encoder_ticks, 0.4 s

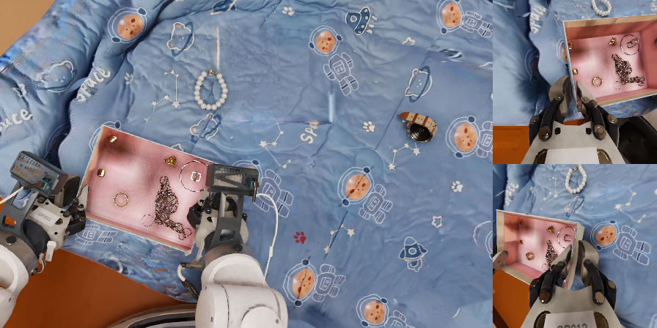R joints -103 -95 62 -107 -91 32 46, 416 -19 56, 74 12 -66, -8 -96 -27, 9. L joints 105 -72 -83 -103 68 -21 -34, 425 186 49, 68 -44 -59, -49 -87 10, 8. Camera 303 9 871, 19 -10 -98, -2 -99 10
877,963,2748,831,1016,2417,2571,9,3237,1228,1108,879,2826,1815,1661,8

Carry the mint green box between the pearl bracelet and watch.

877,963,2749,831,1016,2418,2570,0,3238,1227,1109,878,2830,1815,1667,0
